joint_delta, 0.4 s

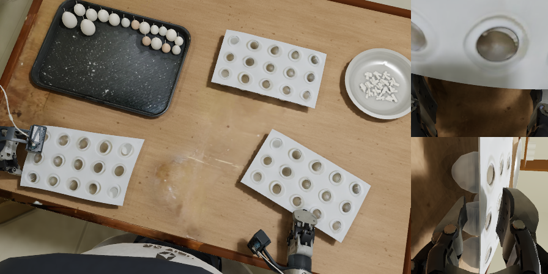R joints -134 -61 78 -102 -155 18 15, 298 -253 46, 94 7 -33, 34 -11 93, 32. L joints 74 -24 -31 -66 92 -48 18, 271 477 14, 2 -34 -94, -98 -20 5, 101. Camera 144 -45 1119, 26 7 -96, 25 -97 0

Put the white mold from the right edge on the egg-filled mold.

R520502502511510491493499 L499500501500500501501499
